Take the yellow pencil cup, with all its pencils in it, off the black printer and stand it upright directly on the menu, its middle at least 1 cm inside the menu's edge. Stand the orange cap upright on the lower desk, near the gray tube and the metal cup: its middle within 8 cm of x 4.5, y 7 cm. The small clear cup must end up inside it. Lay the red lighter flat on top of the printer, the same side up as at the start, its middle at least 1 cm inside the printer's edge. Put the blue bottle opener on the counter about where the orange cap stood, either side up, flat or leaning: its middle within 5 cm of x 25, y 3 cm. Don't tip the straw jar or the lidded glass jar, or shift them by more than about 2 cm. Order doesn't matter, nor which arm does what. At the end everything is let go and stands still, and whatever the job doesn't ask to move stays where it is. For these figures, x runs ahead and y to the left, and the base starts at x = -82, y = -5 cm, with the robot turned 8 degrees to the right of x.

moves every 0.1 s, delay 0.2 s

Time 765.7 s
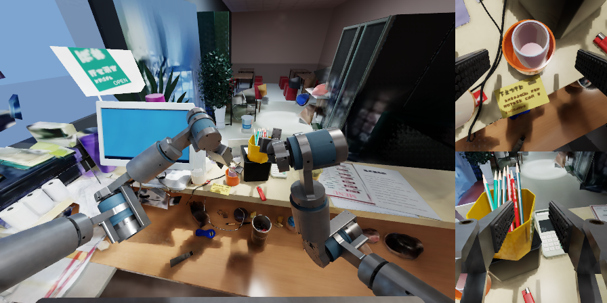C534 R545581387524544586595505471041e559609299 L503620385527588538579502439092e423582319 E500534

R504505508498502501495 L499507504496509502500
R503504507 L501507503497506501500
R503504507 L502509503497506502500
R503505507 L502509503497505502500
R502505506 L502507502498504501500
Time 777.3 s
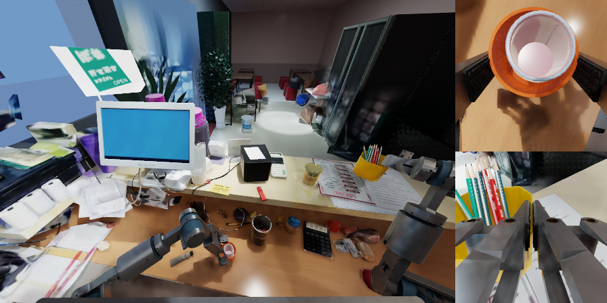C534 R670604378562546564570506428002e604629285 L500702334537593507518501402069e408636281 E500534

R500509500 L500503500
R500508500 L500503500
R500507500 L500504500
R500507500 L500504499e504503494
R500507500 L500503499e504503494
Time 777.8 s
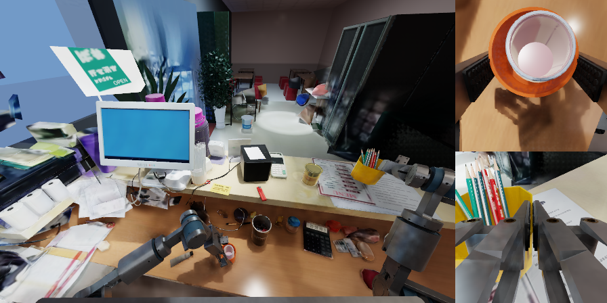C534 R670609378561546564570506428002e604632281 L500705334537593507518500402069e409637279 E500534

R500507500 L500502499
R499506501e505502496 L499502500
R499505501e506501497 L500502500
R500504500 L500502500
R500504500 L500502500
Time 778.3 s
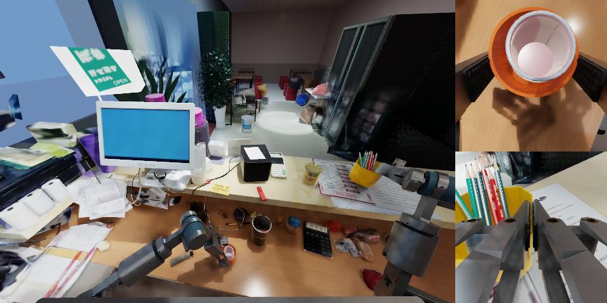C534 R669613378561547564570507429002e604634278 L500706334537593507518500402069e410637277 E500534

R500502500
R500502500 L500501500
R500504500
R500505500 L500501500
R500505500 L500502500
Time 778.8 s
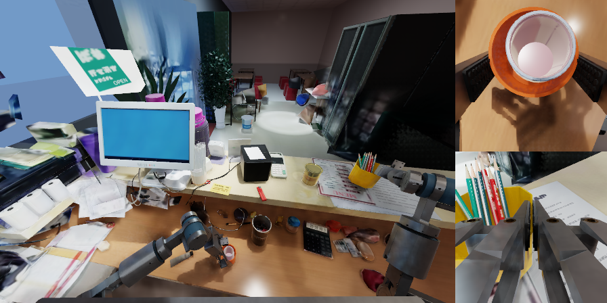C534 R669614378561547564570506429002e604635277 L500707334537593507518500402069e410637277 E500534

R499504501
R500504501 L499501500
R500504500 L499501500
R500503500 L500501500
R499501500500500500526 L500501500500500500525
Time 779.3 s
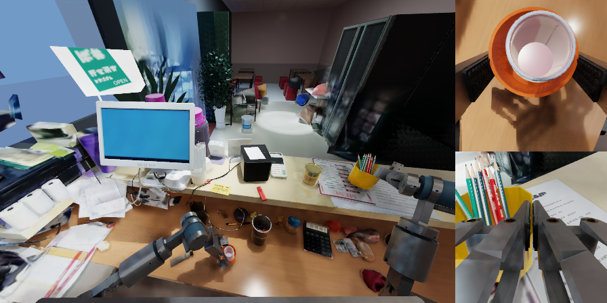C534 R669616378561546564570506429002e604635275 L500707334537593507518500402069e410637277 E500534

R500500500500500500526 L500501500500500500525
R500500500500500500521e505499500 L500501500500500500521
R500501500500500500505 L500500500500500500506
hold
hold
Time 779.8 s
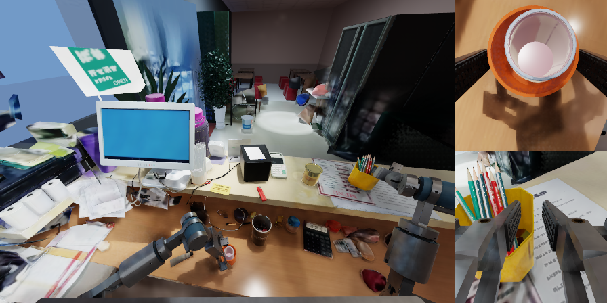C534 R669617378561546564570507429026e605636274 L500707334537593507518500402092e410637277 E500534

R498498499 L496497499
R496496497 L493493499
R494495495 L491491499
R493494494 L490491498
R493493494 L489491498
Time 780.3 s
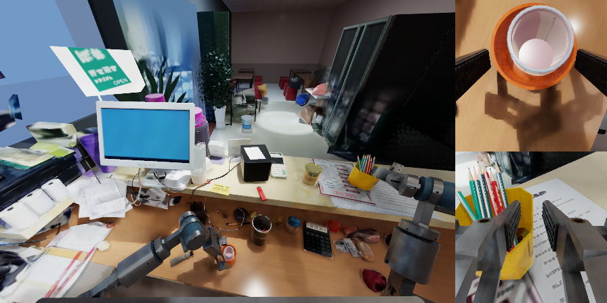C534 R668616377561546564570507428026e605636274 L499706334537593507518501402092e408638277 E500534

R495496497 L493494499
R495496497 L493494499
R494494495 L491492498
R494493494 L490491498e498502495
R496496496 L493494499e501502495
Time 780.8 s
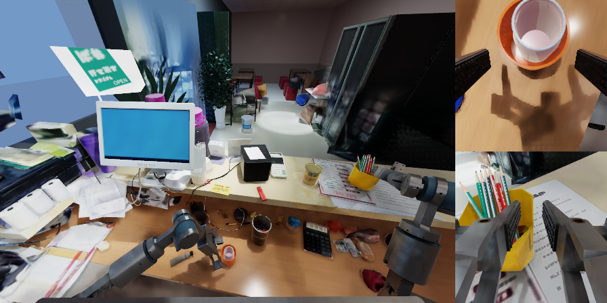C534 R665613374561546564569507428026e604635276 L494701333537593507518501402092e405638276 E500534

R496495497500500500505 L492494499500500500496
R494493495500500500505e505497505 L491491498
R493492495e505497505 L490491498
R496495497 L493494499
R498494498500500500517 L493494499500500500486
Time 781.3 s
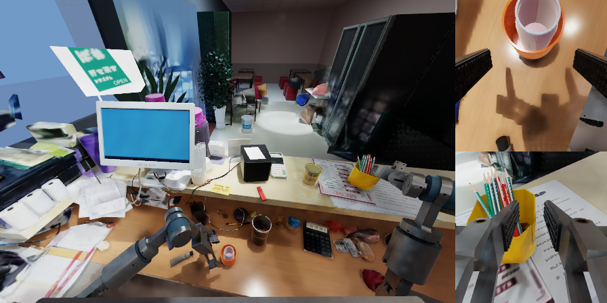C534 R662610372561547564570507429030e603635277 L490697332537593507518501402089e403638275 E500534

R497491497500500500517 L491492499500500500486
R497489497500500500511 L490491498500500500491
R498493499 L493494499
R499494499500500500508 L494494499500500500492
R499494498500500500508 L492493499500500500492
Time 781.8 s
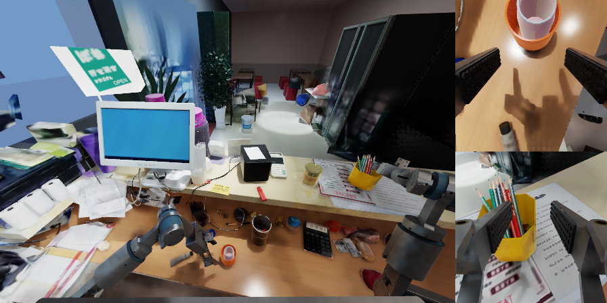C534 R661606371561547564570507429045e604633280 L485694331537593507518501402074e400638275 E500534

R499496499500500500506 L495496499500500500494
Re506498501
Re506499500
hold
hold
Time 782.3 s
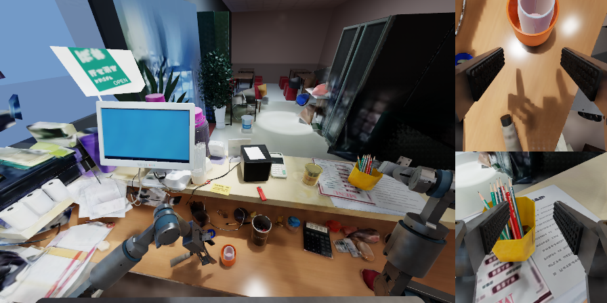C534 R661604370561547564570507428052e605632282 L483692331537593507517501402066e399638275 E500534

hold
R489500506500498501500e499499502
R458500521501491502500e496497506
R418500536501482504500e491495510
R381502540499475505500e488492515
R356505532497470505500e486490519
